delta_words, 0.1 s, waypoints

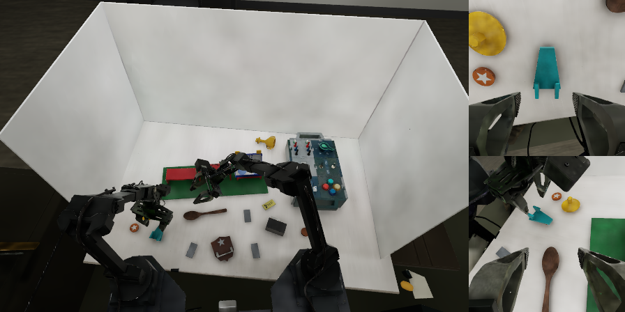R -153 934 464, -76 51 -39, -30 26 92, 65. L -300 983 354, -7 97 -22, 95 0 -32, 62. Camera 1059, 0 82 57, 100 -1 0

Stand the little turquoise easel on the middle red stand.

R down 1 near 1 tipaway 0 open 1 L left 2 down 3 near 6 tipnear 1 close 1
